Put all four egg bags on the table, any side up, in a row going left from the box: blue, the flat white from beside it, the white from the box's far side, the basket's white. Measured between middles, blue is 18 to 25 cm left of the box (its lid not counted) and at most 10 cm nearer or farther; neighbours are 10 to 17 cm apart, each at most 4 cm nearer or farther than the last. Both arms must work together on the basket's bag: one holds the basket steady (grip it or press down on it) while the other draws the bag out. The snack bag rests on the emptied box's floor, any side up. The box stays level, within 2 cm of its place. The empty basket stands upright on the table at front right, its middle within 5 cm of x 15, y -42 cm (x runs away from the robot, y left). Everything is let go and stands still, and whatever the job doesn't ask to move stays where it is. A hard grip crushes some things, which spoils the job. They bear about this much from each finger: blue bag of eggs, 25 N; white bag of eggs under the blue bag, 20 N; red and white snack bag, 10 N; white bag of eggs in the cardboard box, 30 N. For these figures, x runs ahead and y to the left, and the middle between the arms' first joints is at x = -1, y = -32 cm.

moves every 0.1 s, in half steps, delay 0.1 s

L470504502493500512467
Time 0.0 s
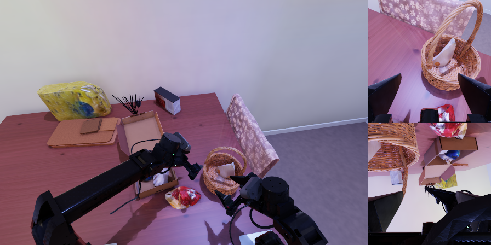C546 R533651319434545560428483433088 L511652345566564540443507582088

L439506506486502525467
L444504504488502523480
L442510500486506525500
L436514497482506529500
L444508498484504523500
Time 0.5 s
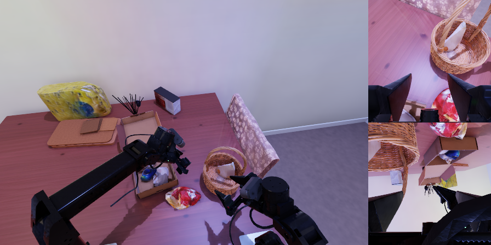C546 R533651319434545560428483433088 L497653347553578533442504581055

L442510496484504525500
L436510497482506529500
L444510500486506523500
L438512499484504525500
L432510499484506529500
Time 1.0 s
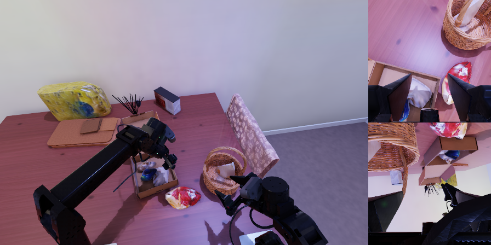C546 R533651319434545560428483433088 L484655348538590523442503582055

L444508498486504525500
L438508497484504527500
L432508497482506529500
L442508496484504523500
L438516495484504525500
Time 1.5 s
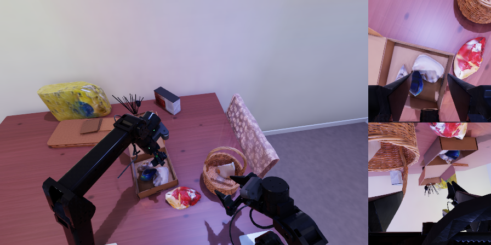C546 R533651319434545560428483433088 L469656349518598512443501582055

L436522497482506527500
L442522498484504525500
L456542497487502517500
L470558496491504513500
L474568498491504511500
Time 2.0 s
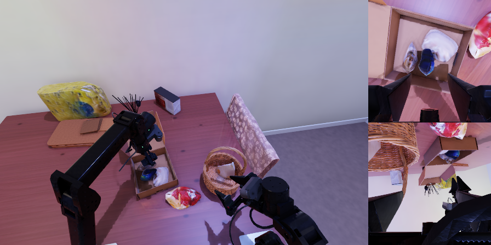C546 R533651319434545560428483433088 L458664349503600502444500583055

L484544503496502506500
L494536502
L500536498
L500538498
L502530500
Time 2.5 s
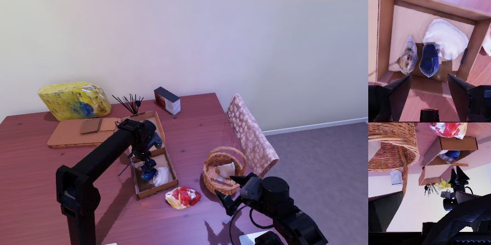C546 R533651319434545560428483433088 L455675350500600500444500583055

L502522500
L502518498
L500516496
L500516496
L502516496
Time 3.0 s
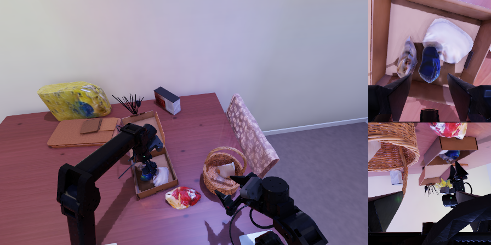C546 R533651319434545560428483433088 L455679350500600501444499583055

L502516496
L502512496
L502506496
L502502496
L500502496
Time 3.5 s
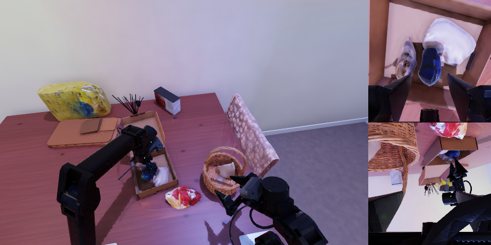C546 R533651319434545560428483433088 L456681350500600501444499583055

L500502494
L500502496
L500502496
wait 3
L502518498
L500536500500502500500
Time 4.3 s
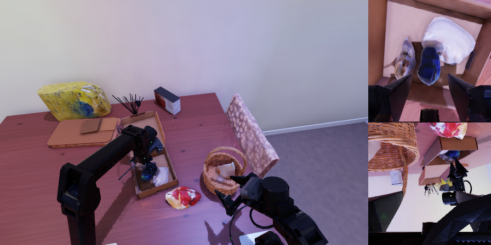C546 R533651319434545560428483433088 L455682349500600500445500583055

L500542502
L500536506
L500528506
L500516506502502500500
L500514504
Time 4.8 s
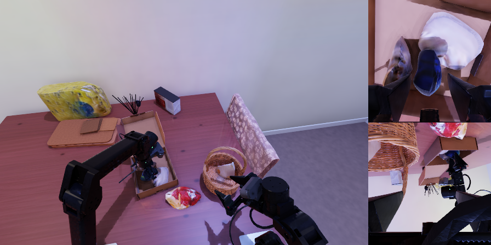C546 R533651319434545560428483433088 L455690349499600499446500584055

L500514504
L498518504
L498516504
L498516504
L498514504
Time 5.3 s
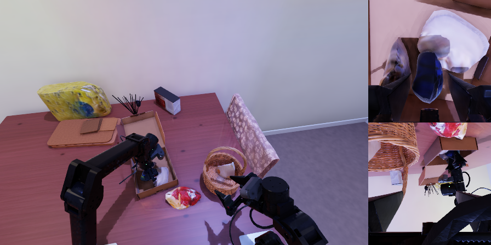C546 R533651319434545560428483433088 L455693349499600499446500584055

L500510504
L500504504
L500500506
L498500506
L498500504
L500500504
L498500504
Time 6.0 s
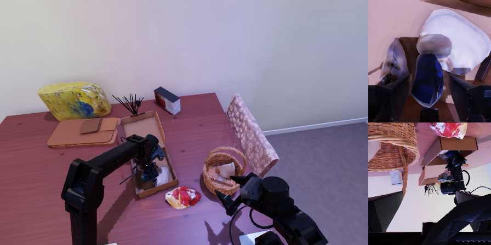C546 R533651319434545560428483433088 L455694349500600500446500584055

hold
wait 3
L500500500500500500495
L500500500500500500495
L500500500500500500490
L500500498498502500490
